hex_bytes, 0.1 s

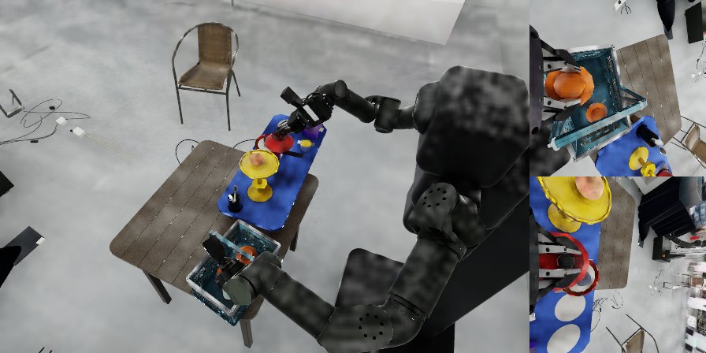R 55 848 981, -68 70 21, 30 0 95, 25. L -120 959 432, -23 85 46, 78 -12 61, 47. Camera 1192, 0 75 66, 100 0 0

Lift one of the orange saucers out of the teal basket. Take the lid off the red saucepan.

7A57CF7E482280C7E4FFF8378177607AF851803FED
